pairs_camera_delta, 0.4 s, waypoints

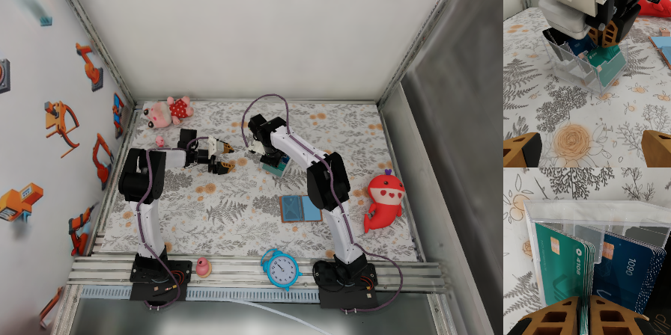R 96 -27 1025, 19 33 92, 44 -87 22, 4. L -79 -35 1030, 96 6 26, 8 86 -50, 66. Camera 946, -1 -48 -87

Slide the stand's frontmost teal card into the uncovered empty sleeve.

R: position x=-2 y=+10 z=-8 rotation rx=-2.2 ry=+0.0 rz=-1.2 grip=-2 | L: position x=+0 y=+0 z=+0 grip=+1
